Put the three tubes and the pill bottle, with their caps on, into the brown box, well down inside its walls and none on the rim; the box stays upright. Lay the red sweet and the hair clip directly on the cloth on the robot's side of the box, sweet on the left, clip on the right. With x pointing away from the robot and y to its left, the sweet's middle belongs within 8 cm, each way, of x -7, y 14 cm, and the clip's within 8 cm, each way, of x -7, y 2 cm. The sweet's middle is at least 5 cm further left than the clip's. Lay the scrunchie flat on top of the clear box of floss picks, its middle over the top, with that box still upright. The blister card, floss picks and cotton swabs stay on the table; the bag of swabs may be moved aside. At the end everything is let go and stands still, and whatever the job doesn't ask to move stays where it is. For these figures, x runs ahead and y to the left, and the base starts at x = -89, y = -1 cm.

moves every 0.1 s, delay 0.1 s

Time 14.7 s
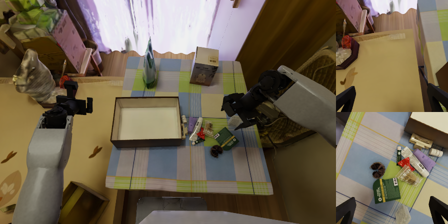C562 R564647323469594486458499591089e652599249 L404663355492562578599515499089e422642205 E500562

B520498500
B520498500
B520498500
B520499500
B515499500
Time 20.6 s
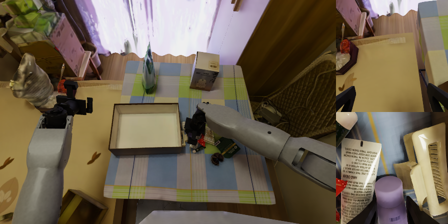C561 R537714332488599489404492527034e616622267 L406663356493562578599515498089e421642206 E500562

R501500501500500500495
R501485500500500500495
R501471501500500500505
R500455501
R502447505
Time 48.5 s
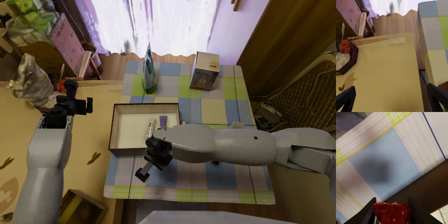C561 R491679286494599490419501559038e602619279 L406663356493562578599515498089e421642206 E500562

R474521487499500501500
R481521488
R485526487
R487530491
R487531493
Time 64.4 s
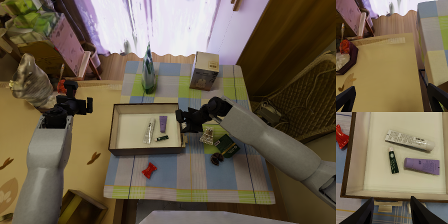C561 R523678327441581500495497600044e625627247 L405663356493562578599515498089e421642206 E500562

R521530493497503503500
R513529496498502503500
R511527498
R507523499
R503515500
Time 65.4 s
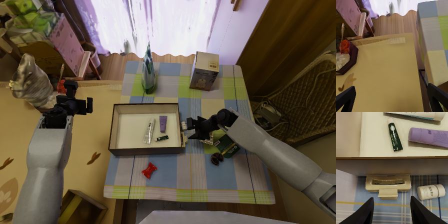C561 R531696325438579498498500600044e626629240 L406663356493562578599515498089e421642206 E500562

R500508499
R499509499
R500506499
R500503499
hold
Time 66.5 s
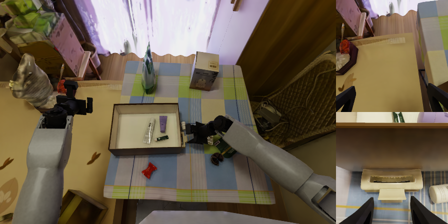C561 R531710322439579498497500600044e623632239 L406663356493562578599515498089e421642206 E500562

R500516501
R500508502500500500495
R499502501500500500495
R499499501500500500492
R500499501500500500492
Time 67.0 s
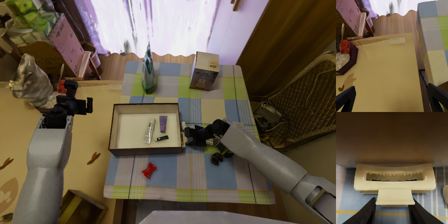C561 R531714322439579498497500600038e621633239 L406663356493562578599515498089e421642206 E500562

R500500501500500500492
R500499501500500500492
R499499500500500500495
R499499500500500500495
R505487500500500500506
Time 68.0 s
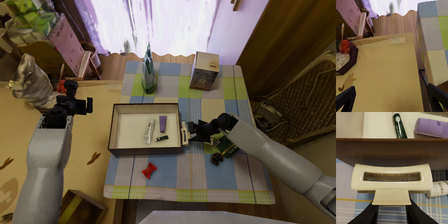C561 R533695324439579499497498600033e627629238 L406663356493562578599515498089e421642206 E500562

R504502499
R502503497
R501503497
R501501498
hold
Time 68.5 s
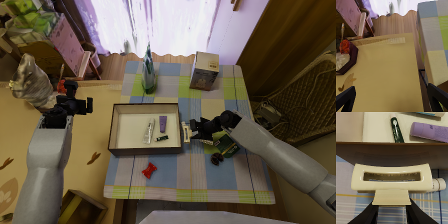C561 R534695324439579499497498600033e630627238 L406663356493562578599515498089e421642206 E500562

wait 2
R500476500
R500453501
R498443498
R500448499
R495464486
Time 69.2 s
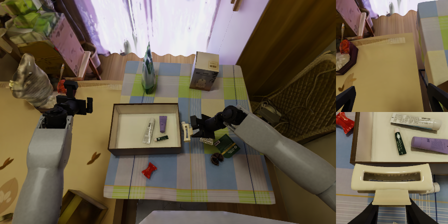C561 R533678322439579499497499600033e633625238 L406663356493562578599515498089e421642206 E500562

R489476474
R490489477
R489497474
R488500471
R486501465
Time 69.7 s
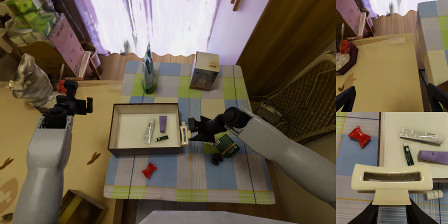C561 R527671310439579499497499600033e636624234 L406663356493562578599515498089e421642206 E500562

R489502473
R489506475
R488507474
R485508469
R483514465
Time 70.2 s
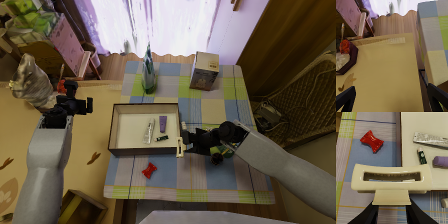C561 R522674298439580499497499600033e636625227 L406663356493562578599515498089e421642206 E500562

R485523468
R488519479
R491524486499500501500
R494530489
R495533492
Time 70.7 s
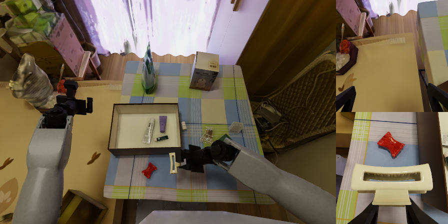C561 R517686287439579498497500600033e634628221 L406663356493562578599515498089e421642206 E500562

R495533493
R495535493
R496534495
R497524497
R497519499
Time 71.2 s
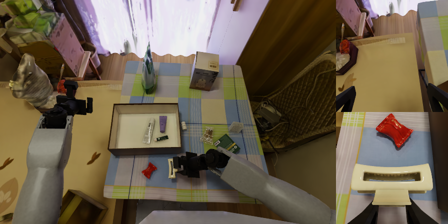C561 R516702284440580497497501600033e629631218 L406663356493562578599515498089e421642206 E500562

R498517501
R497515500
R498513500
R498510500e492505496
R498508501e493505496
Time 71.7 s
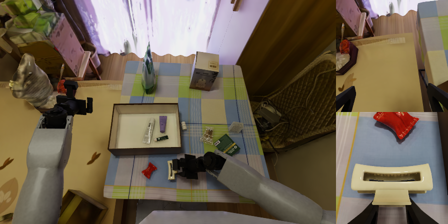C561 R516708284439580498497500600033e627633217 L406663356493562578599515498089e421642206 E500562

R497507499
R497507500
R498506501
R498507500
R498504500500499500515
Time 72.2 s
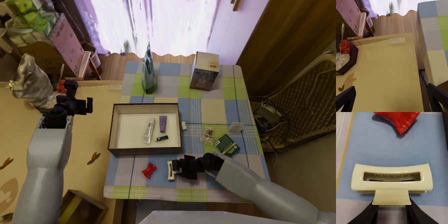C561 R516712284439579498497501600033e625634216 L406663356493562578599515498089e421642206 E500562

R498501501500500500515
R498499501501500501511
R498499501
hold
hold
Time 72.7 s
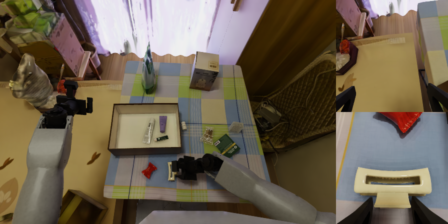C561 R515712283439579497496501600046e625634216 L406663356493562578599515498089e421642206 E500562

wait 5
R500478501
R500456503
R501443509500499501500
R508445515500498501500
R510450521
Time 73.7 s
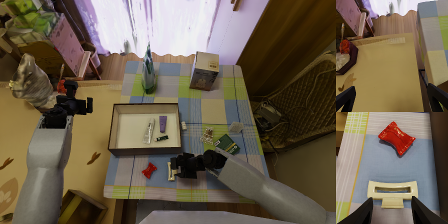C561 R513694286437577496495501600047e628632219 L406663356493562578599515498089e421642206 E500562

R509453522501498500500
R508462525500497501510
R508469531500498501510
R510482538501499500506
R511491539500499500500
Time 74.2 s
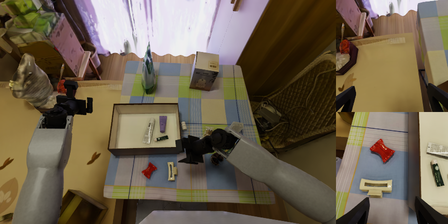C561 R517676299436577495492500600055e631629228 L406663356493562578599515498089e421642206 E500562

R509497533500499500500
R507499533500499501500
R506501534
R506502537500498501500
R508503540
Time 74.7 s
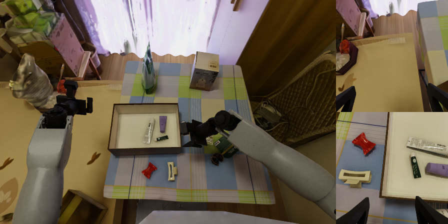C561 R522678317436576493489500599055e629628239 L406663356493562578599515498089e421642206 E500562

R508502540500499501500
R507503539499499502500
R505502527
R505504528500499501500
R505506530
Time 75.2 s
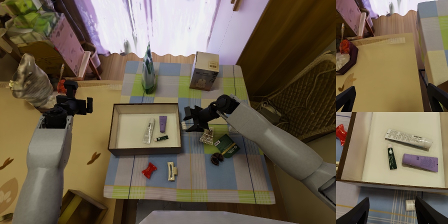C561 R525678331434575492487499599055e624627249 L406663356493562578599515498089e421642206 E500562

R506510537
R504505525
R502510517500498501500
R502519512
R501529507
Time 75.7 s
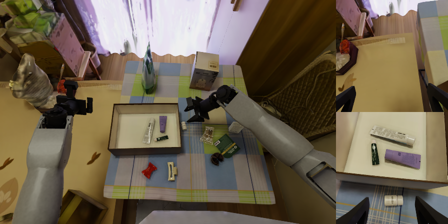C561 R528684344433574491486499599055e619627255 L406663356493562578599515498089e421642206 E500562

R500528501
R499523499
R500517499
R499513499
R500512499
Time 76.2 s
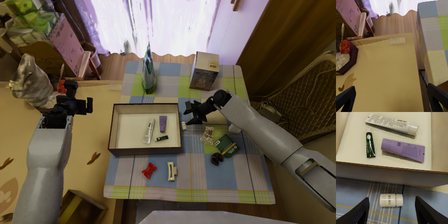C561 R528693344433574490485500599055e614629257 L406663356493562578599515498089e421642206 E500562

R501511498
R500510498
R500510498
R500510498
R499509498
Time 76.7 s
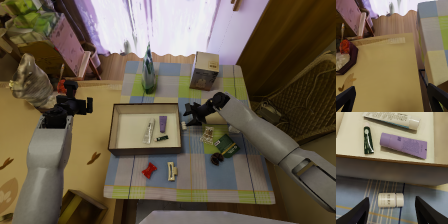C561 R528698344433574490485500599055e613630257 L406663356493562578599515498089e421642206 E500562

R500506498
R500503499
R501502499
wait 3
R500514498500499501500
R500527498
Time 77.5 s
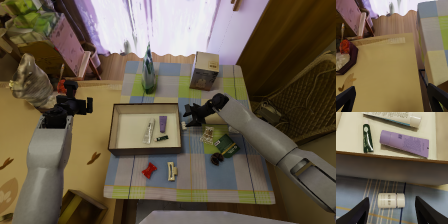C561 R528702344433573490485499599055e611631257 L406663356493562578599515498089e421642206 E500562

R500533497
R498528497
R498520499
R498515500
R499508500500500500495
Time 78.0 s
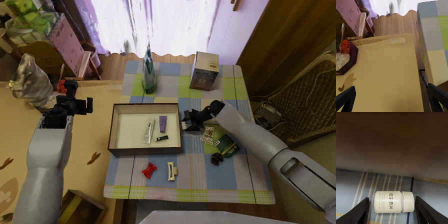C561 R528713343433573489484500599055e607632257 L406663356493562578599515498089e421642206 E500562

R499503500500500500495
R500500501500500500492
R500499501500500500492
R500499500500500500492
R500500500500500500492
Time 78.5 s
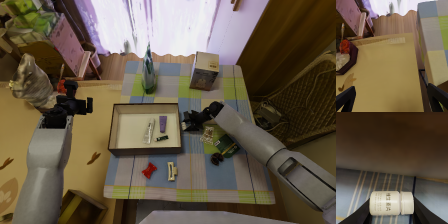C561 R528714343433573489485500599044e606633257 L406663356493562578599515498089e421642206 E500562

R500500500500500500495
R501499500500500500495
R500485500500500500506
R502471500
R501455501
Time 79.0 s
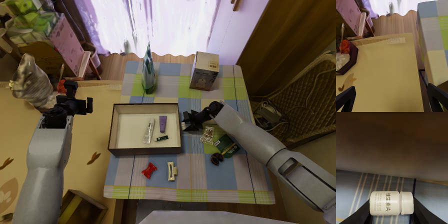C561 R526710342433573489484500599044e607632257 L406663356493562578599515498089e421642206 E500562

R506449503
R507468502
R505488501
R504501500
R501502498
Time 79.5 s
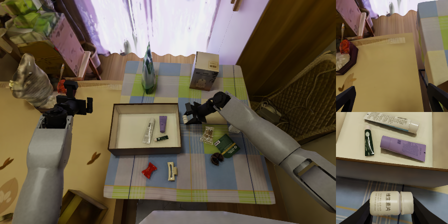C561 R528695344432573490484498599044e614629257 L406663356493562578599515498089e421642206 E500562

R501502498
R501501499
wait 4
R500482500
R500464500500502500500
R499455501
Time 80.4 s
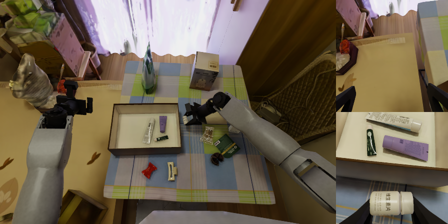C561 R526692342433573489485501599044e615629256 L406663356493562578599515498089e421642206 E500562

R502456503501503500500
R497466503
R491474501501502500500
R481484500501502500500
R474491500500502501500
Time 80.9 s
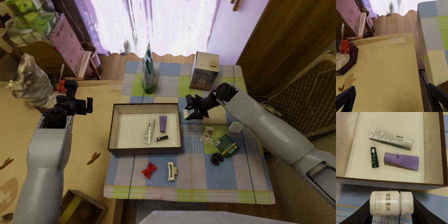C561 R525677343433574492489501599044e618627256 L406663356493562578599515498089e421642206 E500562

R465500501500502501500
R460507500
R468506500501501501500
R471508500
R469512501500502500500
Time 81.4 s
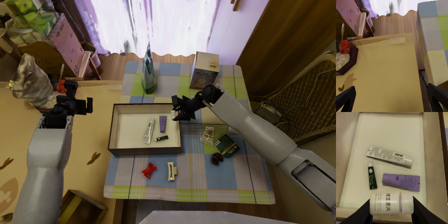C561 R509679342432573494491500600044e609631258 L406663356493562578599515498089e421642206 E500562

R474512502
R468511499500502501500
R465510500
R471509501
R470511499500501500500
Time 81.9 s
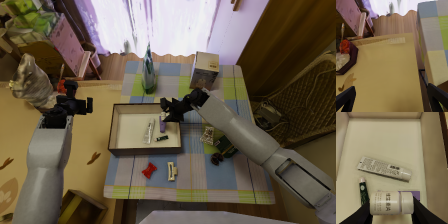C561 R496686342432573495494501600044e599634259 L406663356493562578599515498089e421642206 E500562

R468513501500502500500
R472510502
R468509499500501501500
R466512500501502501500
R471510501
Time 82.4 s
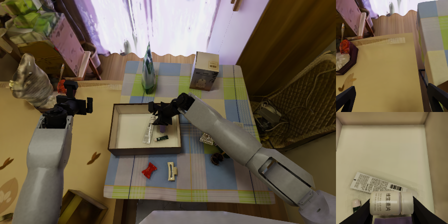C561 R484692343432573498497500600044e588636261 L406663356493562578599515498089e421642206 E500562

R468510498500501500500
R467512500
R463513502501502500500
R470507500
R471507499
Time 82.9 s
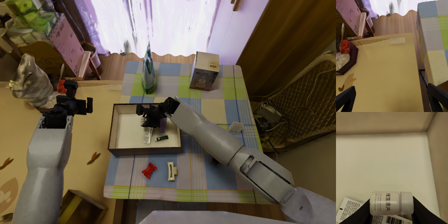C561 R468700341432574499499501600044e574637262 L406663356493562578599515498089e421642206 E500562

R472510501500501501500
R473511503
R479504500
R486504500501501501500
R492506503
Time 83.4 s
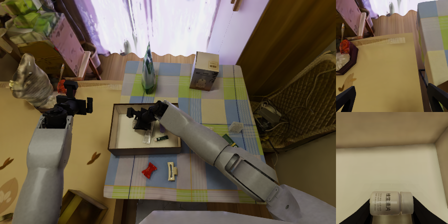C561 R459704342432573500501501600044e566637262 L406663356493562578599515498089e421642206 E500562

R496511503
R499512502
R498509501
R497507501
R497505501
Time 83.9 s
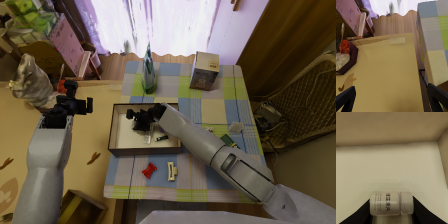C561 R459710342432573501502501600044e563637262 L406663356493562578599515498089e421642206 E500562

R497505501
R498505502
R498506501
R498502501500500500515
R497499502500500500515
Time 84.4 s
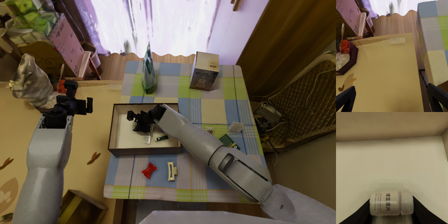C561 R460713342432573501502501600052e562637262 L406663356493562578599515498089e421642206 E500562

R497497502501500500510
R498498502
R498499501
hold
R499499501
R499498500
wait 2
R502484500
R503468499
R513462496500503500500
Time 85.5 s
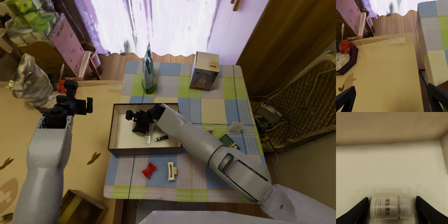C561 R457706342432573501502500600057e565637261 L406663356493562578599515498089e421642206 E500562

R528470493499507498500
R538477489498509497500
R541483483497509496500
R539481483497509497500
R537477486498508497500
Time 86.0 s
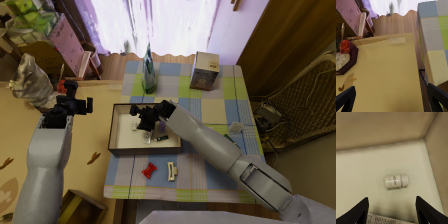C561 R472692337436576508515502599057e579640254 L406663356493562578599515498089e421642206 E500562

R535476486499508497500
R535475487499508497500
R535478487498508498500
R535483486498508498500
R525492488499506498500
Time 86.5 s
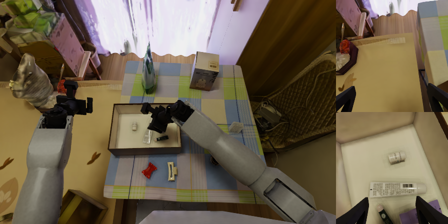C561 R488678332441579516529502596057e593642244 L406663356493562578599515498089e421642206 E500562

R525495487498505497517
R529492486498507497517
R523492491499505499511e510503481
R527497490499505499500
R531502486498507497500
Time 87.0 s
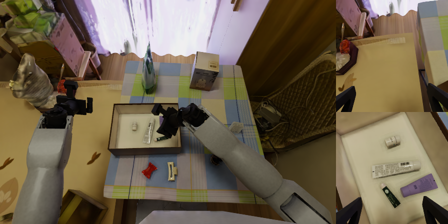C561 R499675329446581520538502593074e597643235 L406663356493562578599515498089e421642206 E500562

R522501485498505498500e475515454
R526505484497507498500e471515448
R523507476496507500500
R516506479497505500500
R521507483498505499500
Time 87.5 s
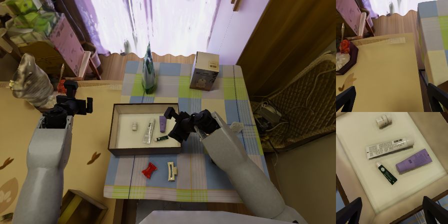C561 R512677322451584523547502588074e591648217 L406663356493562578599515498089e421642206 E500562

R528507486498506499500
R525505490499505499500
R524508486498505498500e493500472
R528509484498506498500e491500468
R525508487498506499500
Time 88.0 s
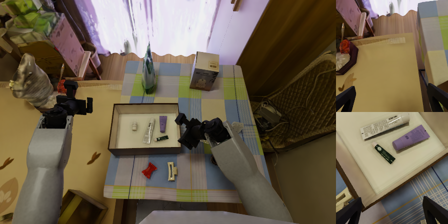C561 R527680318458586527556502583074e590648205 L405663356493562578599515498089e421642206 E500562

R520508484498505500500
R527508485498506498500e490498471
R526505490499505498500e485499475
R522507487499505499500
R519507481498505501500
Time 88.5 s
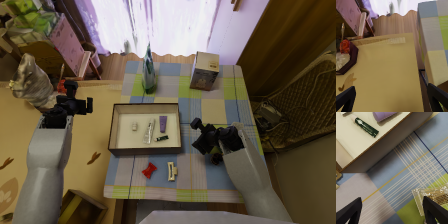C561 R537683312462588529563501578074e586647193 L406663356493562578599515498089e421642206 E500562

R524506486498506499500e484497477
R527508487498506498500e480497478
R524507486498506499500
R519505486499504500500
R528507486499504499500e483496481
